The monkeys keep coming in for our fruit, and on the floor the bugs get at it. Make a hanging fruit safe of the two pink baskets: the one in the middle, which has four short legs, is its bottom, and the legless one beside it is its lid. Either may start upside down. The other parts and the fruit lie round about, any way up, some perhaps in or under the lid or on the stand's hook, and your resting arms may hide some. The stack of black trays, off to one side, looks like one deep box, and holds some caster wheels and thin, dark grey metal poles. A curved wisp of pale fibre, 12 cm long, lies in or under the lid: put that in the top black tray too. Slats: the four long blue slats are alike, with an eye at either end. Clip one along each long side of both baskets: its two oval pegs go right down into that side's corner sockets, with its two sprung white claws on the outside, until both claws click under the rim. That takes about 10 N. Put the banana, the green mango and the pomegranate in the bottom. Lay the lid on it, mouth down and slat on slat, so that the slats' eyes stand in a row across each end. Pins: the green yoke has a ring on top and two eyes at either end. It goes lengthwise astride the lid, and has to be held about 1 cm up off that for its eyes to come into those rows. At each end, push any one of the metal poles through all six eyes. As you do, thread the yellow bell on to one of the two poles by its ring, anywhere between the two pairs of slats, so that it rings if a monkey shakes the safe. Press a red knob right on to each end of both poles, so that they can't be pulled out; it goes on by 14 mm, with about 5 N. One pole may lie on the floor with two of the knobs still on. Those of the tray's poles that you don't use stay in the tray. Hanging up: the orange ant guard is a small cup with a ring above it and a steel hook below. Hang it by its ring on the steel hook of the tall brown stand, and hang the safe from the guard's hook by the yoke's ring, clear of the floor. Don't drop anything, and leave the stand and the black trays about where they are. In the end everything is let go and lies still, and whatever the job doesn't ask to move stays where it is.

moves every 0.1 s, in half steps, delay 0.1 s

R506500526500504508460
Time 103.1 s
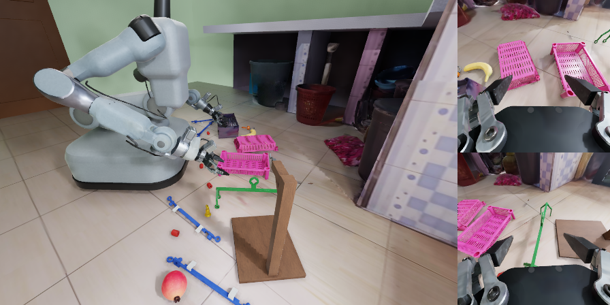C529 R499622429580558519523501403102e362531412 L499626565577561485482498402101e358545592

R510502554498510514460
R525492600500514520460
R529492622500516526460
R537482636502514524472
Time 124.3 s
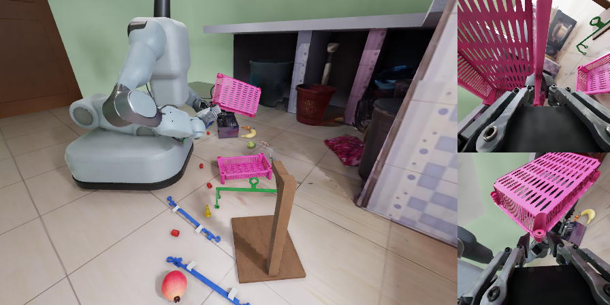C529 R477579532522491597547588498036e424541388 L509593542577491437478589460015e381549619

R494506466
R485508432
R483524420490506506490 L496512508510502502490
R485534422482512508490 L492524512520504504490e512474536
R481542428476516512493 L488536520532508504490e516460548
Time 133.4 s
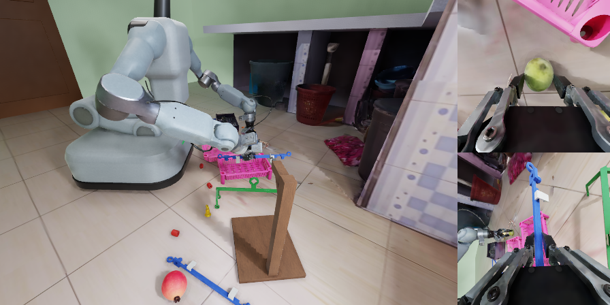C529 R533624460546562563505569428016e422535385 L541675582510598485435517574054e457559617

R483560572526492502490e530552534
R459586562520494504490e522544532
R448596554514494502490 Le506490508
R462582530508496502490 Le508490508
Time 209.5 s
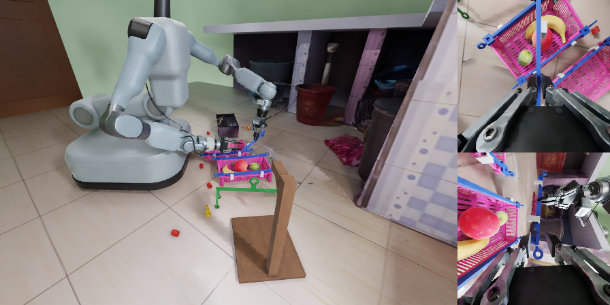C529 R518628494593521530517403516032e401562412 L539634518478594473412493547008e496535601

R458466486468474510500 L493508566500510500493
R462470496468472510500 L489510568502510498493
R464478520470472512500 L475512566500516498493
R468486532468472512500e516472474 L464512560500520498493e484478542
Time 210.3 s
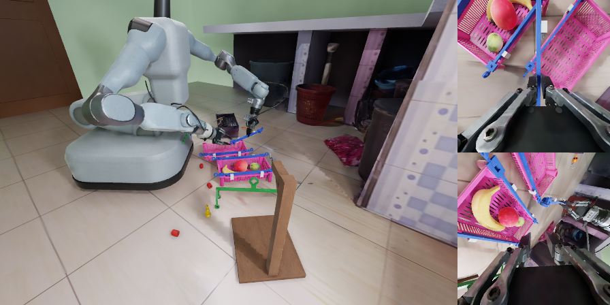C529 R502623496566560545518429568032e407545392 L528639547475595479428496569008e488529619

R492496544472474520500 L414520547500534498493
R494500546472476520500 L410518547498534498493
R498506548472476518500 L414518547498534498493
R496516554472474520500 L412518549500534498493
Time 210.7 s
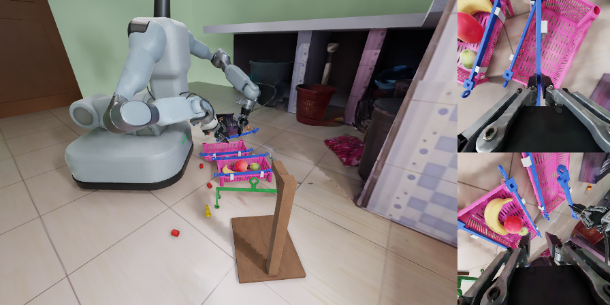C529 R499625504547579540514449585032e418553398 L513643559474595485446498584008e480526628

R498528554470474520500 L412518545500534498493
R502536554470476520500 L410518547498534498493
R500540556470476520500 L418520543498532498493
R502542554470476520500 L424520541500528498493
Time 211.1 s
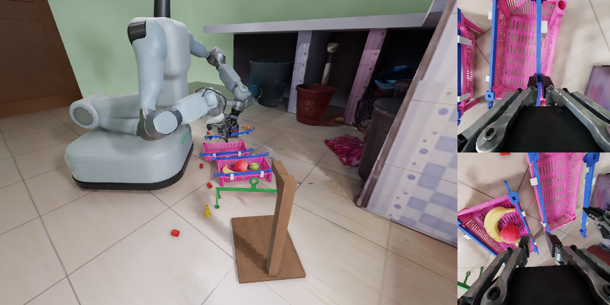C529 R497631515526592528504470595032e435567415 L497647570474596492469500595008e472524635

R500544554470476522500 L442526524500520500493e470508516
R502546552468476522500e645486591 L458530516498512502493e480514506
R502548548468476520500e681446573 L480534504
R514550534468478514500 L494538508
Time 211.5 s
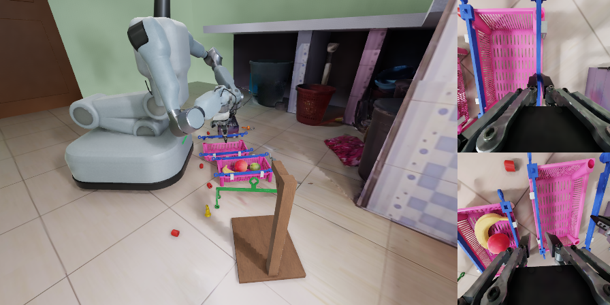C529 R495639528505599512490489599032e457570435 L487652574474596494481501598008e467525638

R514550514478486508500 L496530502
R508552500488494502500e550470528 L496520502
R502540494e544468504 L500510502
R508524494 L498504502
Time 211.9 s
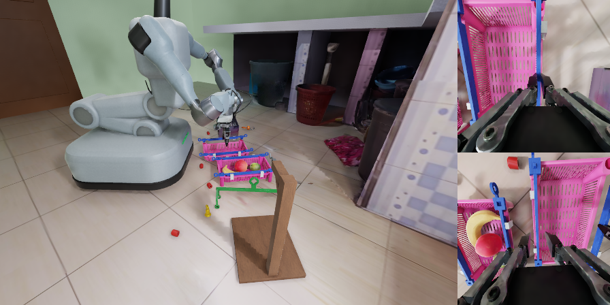C529 R495648532499600500481500598032e476563445 L487657575474596494481501598008e468527637

R506512496
R502506498e510492500
Re510492500
hold
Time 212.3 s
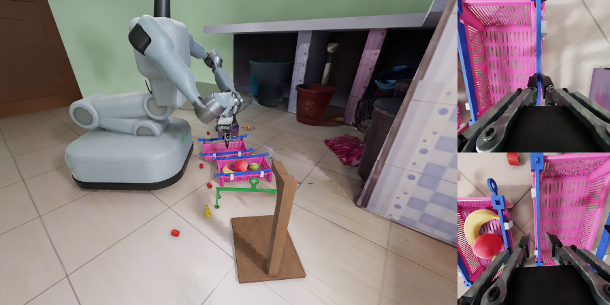C529 R496651532499600499481501598032e479560446 L487657575474596494481501598008e468527637

hold
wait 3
L500506500
L500512500500502500493
L500516500
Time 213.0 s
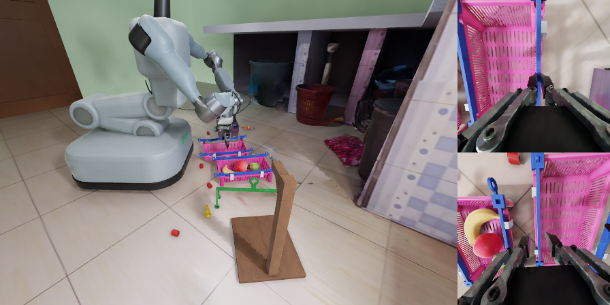C529 R496651532500600499481501598032e479560446 L487658575474596495481501598008e468528636

L500518500
L500518502
L500518502
L500516502
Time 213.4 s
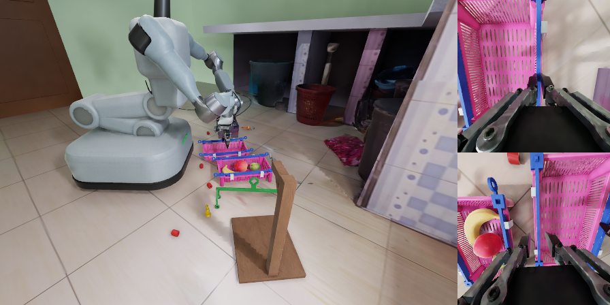C529 R496651532500600499481501598032e479560446 L487662575474596495482501598008e469529635

L500516502
L500512502
L500512504
L500514504
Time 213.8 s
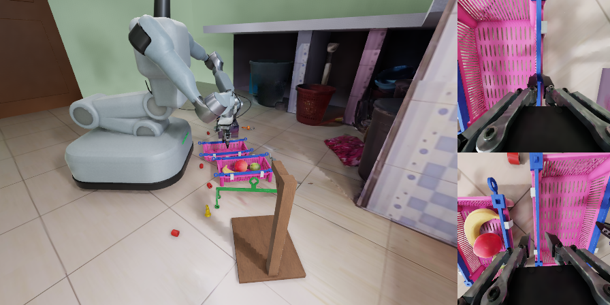C529 R496651532500600499481501598032e479560446 L487664574474596494482501598008e469530634

L500514502e512500492
L500512502e512500492
L500512502
L500512502
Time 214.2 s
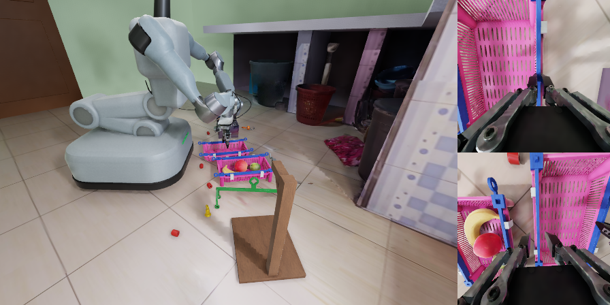C529 R496651532500600499481501598032e479560446 L487664575473596494483501598008e470530634

L500512502
L500512502
L500512502
L500512502
L500512502
L500512502
L500512502
L500512502
L500512502
L500512502
R500524500 L500510502502500500514
R500548498 L500506502502500500513
R496556492500502502500e504498508 L498502500500500500510
R500500500500500500500 L500500500
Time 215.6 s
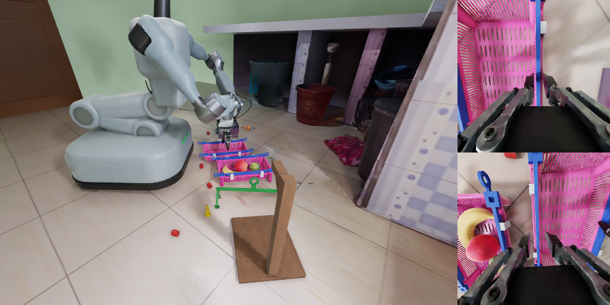C529 R496656532500600500482500598032e479560447 L487664575473596494483501598018e471530634

R500500500500500500500
R498506506
R492512496
hold
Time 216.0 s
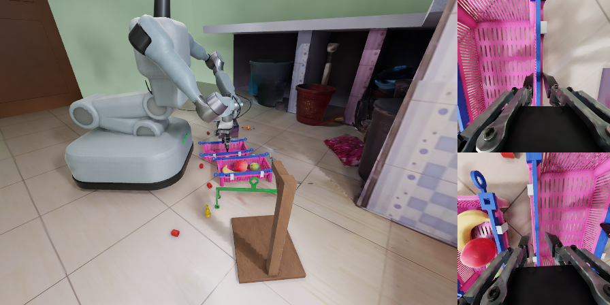C529 R496658533499600501482499598032e480560447 L487664574473596495483501598019e471530634

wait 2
R500516494 L502496502
R500530490496500500500 L504490502
R496536490 L512466502
R496532496 L518444500
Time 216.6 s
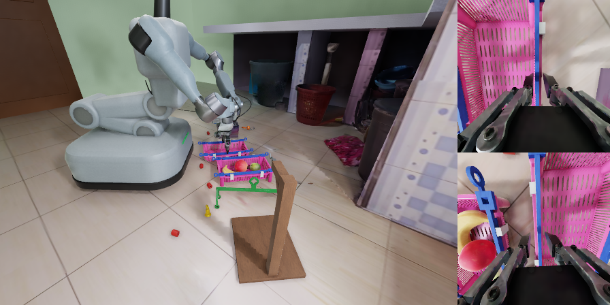C529 R496660531499600499482500598032e480560447 L486664575473596495482500598019e470529634

R498530496e508494508 L530434498498500498520
R498530498e510494508 L532436496498500498520
R504520498 L530446496498500498514
R504514496 L526454496
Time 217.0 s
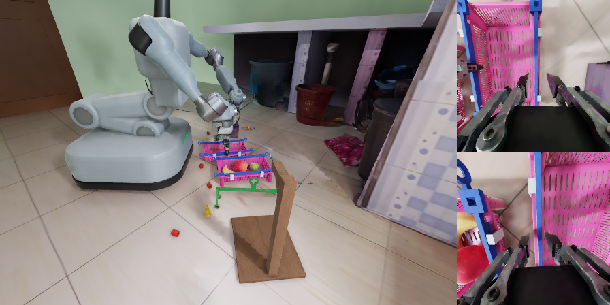C529 R495667531499600499482501598032e480560449 L491651576473596495482500598037e470523637

R502506498 L518468498
L514478498
R498502500500500500468 L506488498
R498502500500500500468 L506494498
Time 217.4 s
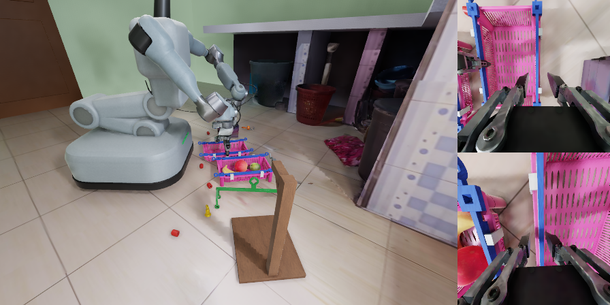C529 R496668531499600499482501598026e480560450 L494646576473596495482500598039e470521638

R498500500500500500480 L504496498
R498500500500500500486 L504496498
R498500500500500500486 L504496498
R498500500500500500486 L504498498
L504498498
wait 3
R500472498 L502460504494490504526
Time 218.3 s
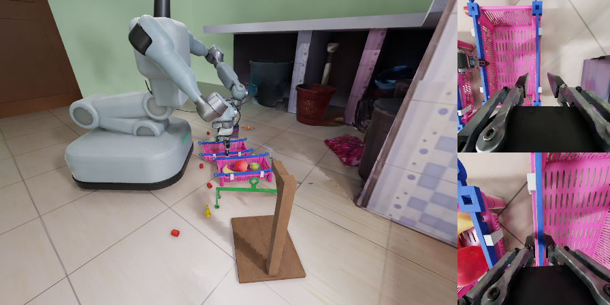C529 R496668531499600499482501598015e480560449 L494645575473596495482501598039e469520639

R500442498 L500424508490478508526
R514420496504502494490 L512410514488474508518
R522414490508504488490 L508414506486474508505
R526414474510508484490 L512422504488472510500
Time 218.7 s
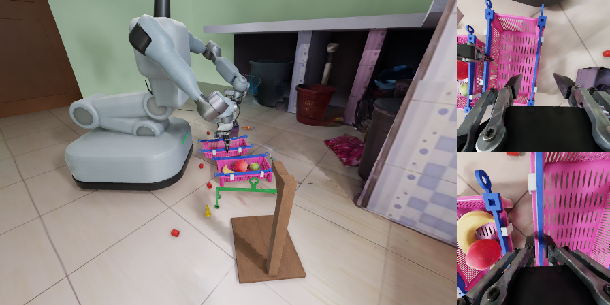C529 R497657528502600499484502599015e482557444 L494631576469593482467507594064e464514644

R532412468512510480490e517450424 L514426498488472514500
R534410464514510478490e517444422 L522434494486470514500
R536410462514506474490 L526440496486468516500
R532414460514506472490 L526444492486468518500
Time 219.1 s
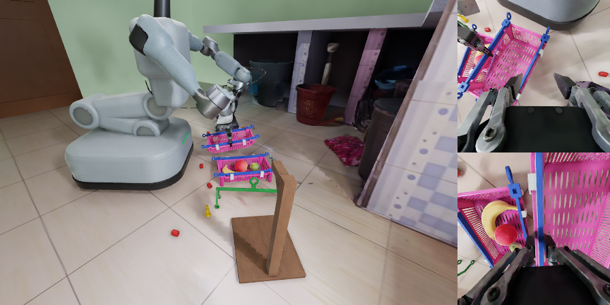C529 R504641520517598505492497600015e483549428 L496615574464587465447511584064e459508647

R532414458516508470490 L532444486486466518500
R534416456516506466490 L538446480486464518500
R532418454516506464490e471452422 L542450474486462518500
R528430454516504462490e463454426 L544452466486462520500
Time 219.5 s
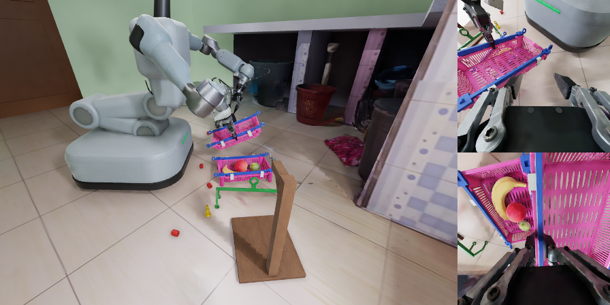C529 R512625509541591512496489599015e477541412 L502603569463576446426511566064e458507647

R530438452514502460490 L546454460486462522500
R526452450512500462490 L548460454486462522500
R524462450510498460490 L546466452484462520500
R524470446510498460490 L542476450482464520500
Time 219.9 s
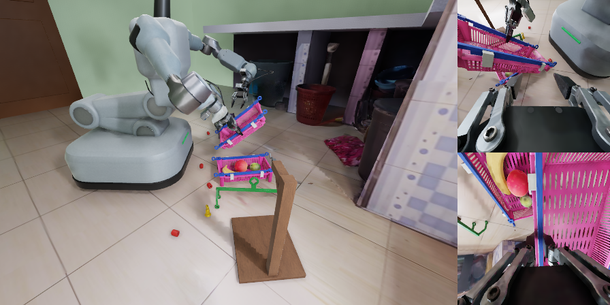C529 R520612498567572519493481598015e468534398 L512593559470563429409504541064e460507647

R522478446510498460490 L538482450482466520500
R526482446506498458490 L536488448482468520500
R526488448504498458490e438506477 L534492448480468520500
R526492450504498460490e440518484 L532496446482470518500
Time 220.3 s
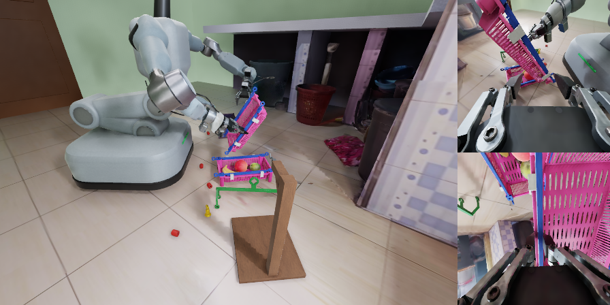C529 R526605489585546525484478596015e456531390 L520588548482548414402494517064e461510646

R528494448502500460490 L528500446484472516500
R528494458500500464490 L514504448490484510500
R524500466500500470490e460532504 L496514454496496506500
R518498478500500478490e444534502 L496512466
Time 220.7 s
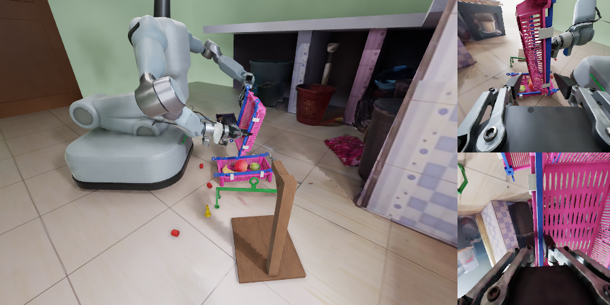C529 R530603481594520527476482595015e448534388 L526588537493539408401486502064e462514644

R512502480500502486490 L494512478
R510498490502500492490 L496508490
R506498496e486506500 L494504496
R504496496 L496504498
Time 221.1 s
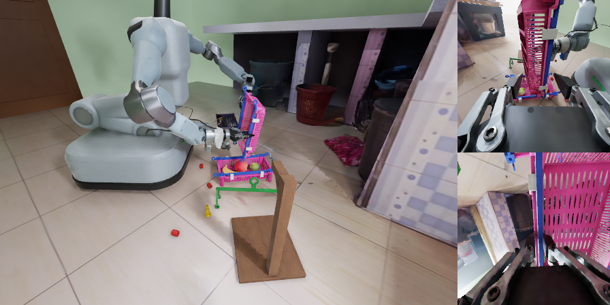C529 R532603478595512528474484595015e440539389 L525589533492538408401485502064e464515643

R504496498 L496504500
R504496500 L496504500
R504496500 L496504500
R504496500 L496504500
R504496500 L496504500
R504498500 L498504500
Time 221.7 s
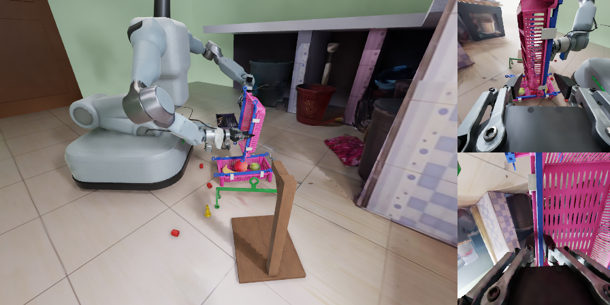C529 R532603478596511527475484595015e439539389 L525589533492538408401485502064e464515643

hold
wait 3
L502514478
L506526454500504498500
L500526450
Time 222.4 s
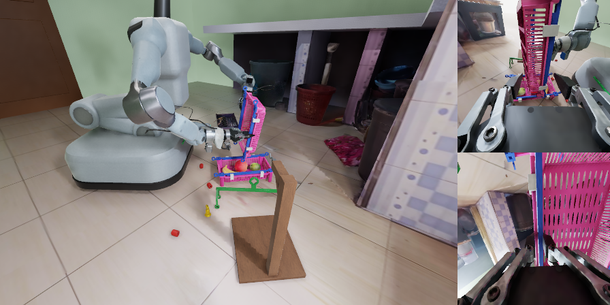C529 R532603478596511527475484595015e439539389 L525591530492538408401485503064e465516642

L502520462
L500518470
L498514468
L498510478
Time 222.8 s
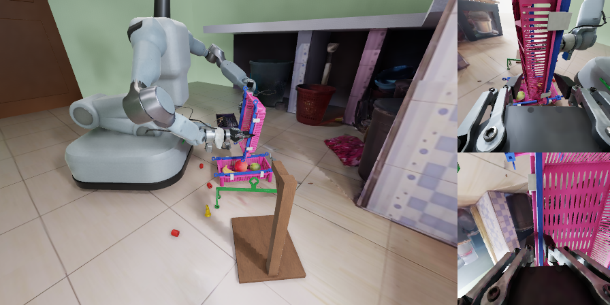C529 R533603478596511527475484595015e439539389 L525595522491538408401486504064e470520638

L498506486
L498504494498502500460
L500500496498502500460
L502500500500500500460
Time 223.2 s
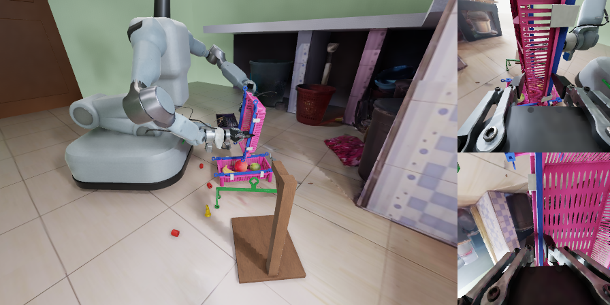C529 R533603478596511527475484595015e439539389 L525596519490538408401486505053e471522637

L500500500500500500460
L500500500500500500460
L500500500500500500460
hold
